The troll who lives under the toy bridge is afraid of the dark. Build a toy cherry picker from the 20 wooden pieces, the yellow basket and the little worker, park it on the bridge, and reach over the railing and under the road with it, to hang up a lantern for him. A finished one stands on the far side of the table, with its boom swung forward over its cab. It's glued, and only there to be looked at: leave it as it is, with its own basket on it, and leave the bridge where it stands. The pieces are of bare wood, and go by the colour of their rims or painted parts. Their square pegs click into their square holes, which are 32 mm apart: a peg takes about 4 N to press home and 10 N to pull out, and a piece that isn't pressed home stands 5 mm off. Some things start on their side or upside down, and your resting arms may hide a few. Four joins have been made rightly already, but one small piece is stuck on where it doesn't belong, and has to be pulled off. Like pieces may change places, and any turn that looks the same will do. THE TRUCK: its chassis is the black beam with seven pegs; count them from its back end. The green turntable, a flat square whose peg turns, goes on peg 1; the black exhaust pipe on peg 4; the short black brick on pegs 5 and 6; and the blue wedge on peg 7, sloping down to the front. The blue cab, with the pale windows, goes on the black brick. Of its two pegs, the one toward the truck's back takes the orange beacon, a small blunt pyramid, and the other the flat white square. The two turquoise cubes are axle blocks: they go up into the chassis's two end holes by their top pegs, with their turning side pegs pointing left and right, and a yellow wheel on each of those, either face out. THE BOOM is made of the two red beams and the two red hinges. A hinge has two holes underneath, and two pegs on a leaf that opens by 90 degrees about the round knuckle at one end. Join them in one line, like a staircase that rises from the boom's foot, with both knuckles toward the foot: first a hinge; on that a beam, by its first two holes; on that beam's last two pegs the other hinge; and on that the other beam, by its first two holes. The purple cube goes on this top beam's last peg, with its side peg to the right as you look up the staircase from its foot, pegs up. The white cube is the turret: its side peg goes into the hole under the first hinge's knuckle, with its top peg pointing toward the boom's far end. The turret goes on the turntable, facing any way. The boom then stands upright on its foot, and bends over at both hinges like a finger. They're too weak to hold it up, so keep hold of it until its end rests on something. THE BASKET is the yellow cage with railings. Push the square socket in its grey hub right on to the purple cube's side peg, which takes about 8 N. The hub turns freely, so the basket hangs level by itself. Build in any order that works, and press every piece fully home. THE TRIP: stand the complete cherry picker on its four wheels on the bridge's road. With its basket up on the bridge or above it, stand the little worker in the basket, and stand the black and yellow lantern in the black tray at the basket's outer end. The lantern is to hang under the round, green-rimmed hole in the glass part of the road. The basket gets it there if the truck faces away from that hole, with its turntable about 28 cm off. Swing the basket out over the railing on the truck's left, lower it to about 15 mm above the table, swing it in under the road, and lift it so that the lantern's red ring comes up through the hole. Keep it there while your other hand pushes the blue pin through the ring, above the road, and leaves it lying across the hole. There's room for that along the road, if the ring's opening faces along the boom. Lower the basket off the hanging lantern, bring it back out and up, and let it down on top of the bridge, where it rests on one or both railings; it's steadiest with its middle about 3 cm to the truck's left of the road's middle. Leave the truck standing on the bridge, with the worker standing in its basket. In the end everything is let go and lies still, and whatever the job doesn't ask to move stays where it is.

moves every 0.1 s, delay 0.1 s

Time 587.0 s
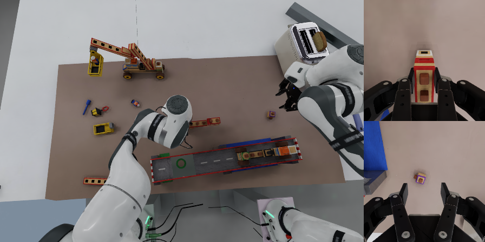C577 R610675313500600501488499599057e636599195 L506712293509600501490500600031e448603193

L500500499
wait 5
L500501500
hold
hold
L500501500
L500501500
hold
L500502500
hold
L500502500
L500502500
L500502500
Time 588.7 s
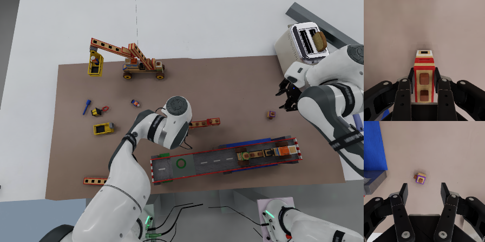C577 R610675313500600501488499599057e636599195 L506713292510600501490500599031e448603192

L500502499
L500502499
L499502499
L500502500
L500502500
hold
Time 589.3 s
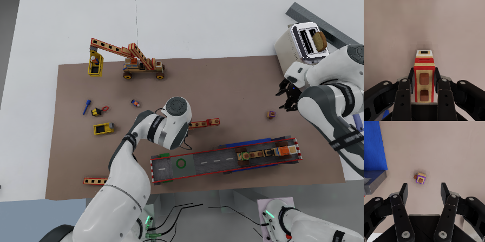C577 R610675313500600501488499599057e636599195 L506713292510600501490500599031e448603192

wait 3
L500502500
L500504500
L500506500
L500507500
L500508500
L500509500499501500490
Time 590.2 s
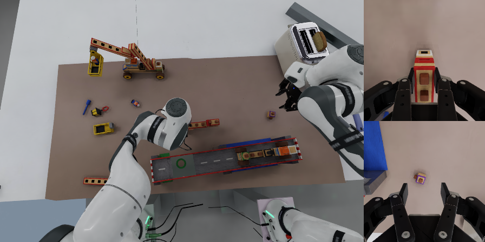C577 R610675313500600501488499599057e636599195 L505714292510600501490500599031e448603192

L500510500
L500512499
L500513499
L499515498498500501490
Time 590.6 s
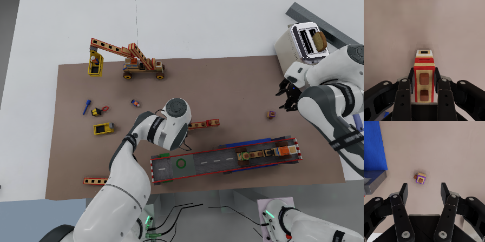C577 R610675313500600501488499599057e636599195 L506715292510599501490500600031e448603192

L499515498
L499516498
L499516498
L499516498
L499516498
L499516498
L500513499
L500509500499500500490
L500506501
L501504502
L501504502
L501504502
L501504502
L501504502
L501504502
L501504502
L501504502
L501504502
L501503502
L501503502
L500507501
L500510499
L499513498
L499515498498500500490
L499517497
L499518497
L499519496497500501490
L498520496497500501490
L498520496497500501490
L498520496497500501490
L498520496497500501490
L498520496497500501490
L499516497498500501490
L500511499
L500508500499500500490
L501504502500500500490
L501504502
L501504502
L501504502
L501504502
L501504502
L501504502
L501504502
L501504502
L501504502
L501504502
L500509500
L499513498498500501490
L499516497
L499519496
L498521496497500501490
L498524495497500501490
L498525494496500501490
L497526494496500501490
L497526494496500501490
L498526494496501501490
L498526494496501501490
L497526494496501501490
L498520496497500501490
L499514498498500501490
L500510500499500500490
L501505501
L501505501
L501505501
L501505501
L501505501
L501505501
L501505501
L501505501
L501505501
L501505501
L501505501
L500501501500500500490
L500497500
L501495500500500502490
L502493500500500504490
L505493501499500510490
L508493501499500515490
L512493503499499519490
